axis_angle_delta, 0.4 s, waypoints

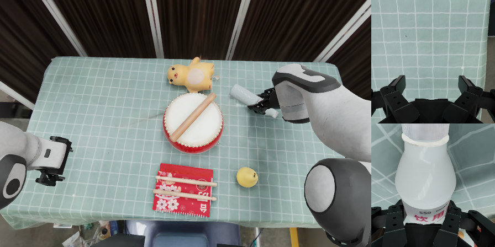R 685 -270 31, 29 49 -82, -86 51 0, 50. L 330 402 153, 0 0 -100, -100 0 0, 84. Camera 248 -5 844, 35 3 -93, 9 -100 0

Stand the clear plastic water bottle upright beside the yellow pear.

right position: -4.0 -0.4 7.0; rotation: -0.94 0.26 0.24 14.7; gripper: 1.0
left position: 0.0 0.0 0.0; rotation: 0.18 -0.01 0.98 0.6; gripper: 8.5
